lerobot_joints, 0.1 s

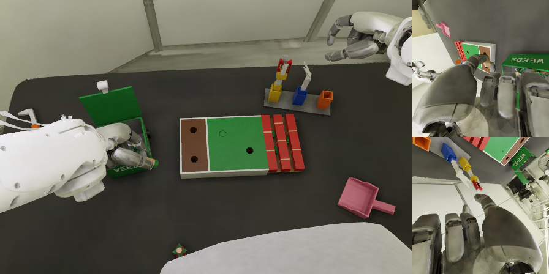R joints 101 -42 -20 60 -59 10 -4, 657 -232 228, 19 46 -87, -94 33 -3, 28, tips -49 -72 197, -46 -107 197, -28 -73 100, -8 -77 94, 10 -85 84. L joints 139 -36 -76 108 -13 -6 -11, 432 187 145, -20 -49 -85, 78 44 -44, 14, tips -46 81 191, -45 103 189, -28 77 99, -7 79 94, 11 86 83. Camera 174 71 766, 45 -2 -89, -4 -100 0
{"right_j1.pos": 101.0, "right_j2.pos": -41.6, "right_j3.pos": -20.1, "right_j4.pos": 60.3, "right_j5.pos": -58.7, "right_j6.pos": 10.2, "right_j7.pos": -3.5, "right_grip.pos": 29, "right_thumb_x.pos": -49.4, "right_thumb_y.pos": -72.1, "right_thumb_z.pos": 197.2, "right_index_x.pos": -46.0, "right_index_y.pos": -106.9, "right_index_z.pos": 197.0, "right_middle_x.pos": -28.3, "right_middle_y.pos": -73.3, "right_middle_z.pos": 99.7, "right_ring_x.pos": -8.3, "right_ring_y.pos": -77.2, "right_ring_z.pos": 94.0, "right_little_x.pos": 10.2, "right_little_y.pos": -84.5, "right_little_z.pos": 83.9, "left_j1.pos": 138.9, "left_j2.pos": -36.3, "left_j3.pos": -76.1, "left_j4.pos": 107.9, "left_j5.pos": -12.9, "left_j6.pos": -6.5, "left_j7.pos": -10.8, "left_grip.pos": 15, "left_thumb_x.pos": -45.8, "left_thumb_y.pos": 81.2, "left_thumb_z.pos": 191.2, "left_index_x.pos": -45.1, "left_index_y.pos": 103.2, "left_index_z.pos": 189.3, "left_middle_x.pos": -28.2, "left_middle_y.pos": 76.7, "left_middle_z.pos": 99.2, "left_ring_x.pos": -7.5, "left_ring_y.pos": 79.2, "left_ring_z.pos": 93.9, "left_little_x.pos": 11.1, "left_little_y.pos": 85.5, "left_little_z.pos": 83.4}

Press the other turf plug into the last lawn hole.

{"right_j1.pos": 101.0, "right_j2.pos": -41.6, "right_j3.pos": -20.1, "right_j4.pos": 60.3, "right_j5.pos": -58.7, "right_j6.pos": 10.2, "right_j7.pos": -3.5, "right_grip.pos": 32, "right_thumb_x.pos": -49.5, "right_thumb_y.pos": -72.3, "right_thumb_z.pos": 197.2, "right_index_x.pos": -45.8, "right_index_y.pos": -106.4, "right_index_z.pos": 196.8, "right_middle_x.pos": -28.3, "right_middle_y.pos": -73.3, "right_middle_z.pos": 99.7, "right_ring_x.pos": -8.3, "right_ring_y.pos": -77.2, "right_ring_z.pos": 94.0, "right_little_x.pos": 10.2, "right_little_y.pos": -84.6, "right_little_z.pos": 83.9, "left_j1.pos": 131.3, "left_j2.pos": -37.6, "left_j3.pos": -67.8, "left_j4.pos": 105.1, "left_j5.pos": -21.8, "left_j6.pos": -10.4, "left_j7.pos": -6.1, "left_grip.pos": 0, "left_thumb_x.pos": -45.8, "left_thumb_y.pos": 81.2, "left_thumb_z.pos": 191.2, "left_index_x.pos": -45.1, "left_index_y.pos": 103.1, "left_index_z.pos": 189.3, "left_middle_x.pos": -28.2, "left_middle_y.pos": 76.7, "left_middle_z.pos": 99.2, "left_ring_x.pos": -7.5, "left_ring_y.pos": 79.2, "left_ring_z.pos": 93.9, "left_little_x.pos": 11.1, "left_little_y.pos": 85.5, "left_little_z.pos": 83.4}
